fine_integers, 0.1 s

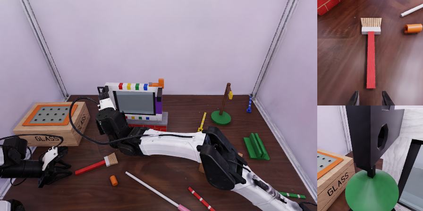R 373 195 190, 89 42 -16, 43 -90 3, 29. L 208 338 42, 35 -69 -63, -89 -45 0, 30. Camera -158 -20 663, 77 2 -64, 2 -100 -1
37339,19491,19007,-21570,-5159,-18440,2948,20765,33788,4246,21283,-13024,10049,2983

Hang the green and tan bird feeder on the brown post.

37309,19489,20077,-21319,-4924,-18509,0,20773,33779,4252,21283,-13026,10051,2980
